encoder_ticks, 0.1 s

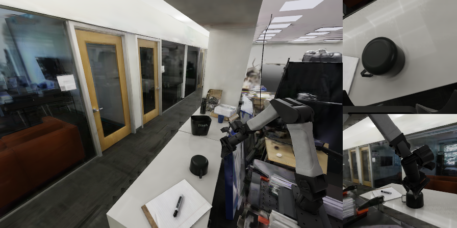R joints -40 120 64 -10 -32 -19, 353 -197 136, 62 17 -77, -14 -94 -32, 54. Camera 265 596 728, 49 -78 -39, -84 -54 2
1590,3411,2781,1938,1686,1837,54

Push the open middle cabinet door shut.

1625,3336,2766,1867,1581,1538,64
